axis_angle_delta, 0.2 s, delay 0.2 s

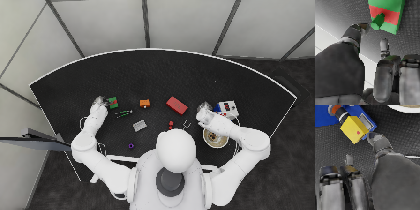R 496 -293 118, 12 -61 -78, -98 -18 -1, 48, tips -57 -68 198, -53 -125 198, -28 -79 95, -8 -80 88, 11 -86 81. L 571 478 70, 36 -39 -85, 50 85 -18, 30, tips -49 79 191, -49 119 192, -26 85 90, -5 87 85, 13 92 75. Camera 33 53 1293, 40 2 -92, 6 -100 0

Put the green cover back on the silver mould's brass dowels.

right position: 0.0 0.0 0.0; rotation: -0.06 -0.92 0.40 0.1; gripper: 5.0; thumb: 0.0 -0.1 0.0; index: 0.0 0.1 0.0; middle: 0.0 0.0 0.0
left position: 0.4 -0.4 -1.0; rotation: -0.70 0.15 -0.70 0.2; gripper: 3.2; thumb: 0.0 0.1 0.0; index: 0.0 -0.1 0.0; little: 0.0 0.0 0.0
